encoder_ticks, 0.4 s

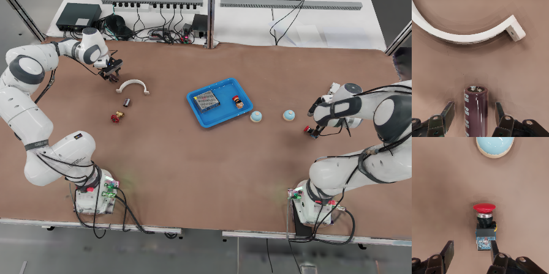R joints 10 -13 -25 -168 -12 155 -56, 322 -590 75, -3 -1 -100, 81 -59 -1, 50. L joints 46 56 -50 -94 51 127 106, 670 599 15, 0 0 -100, -79 61 0, 54. Camera -307 -29 1182, 45 2 -89, 5 -100 0
2159,1905,1769,135,1917,3816,1408,50,2574,2683,1484,977,2631,3492,3250,54

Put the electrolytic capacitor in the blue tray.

2158,1915,1757,151,1914,3821,1390,50,2574,2683,1484,977,2631,3492,3250,54
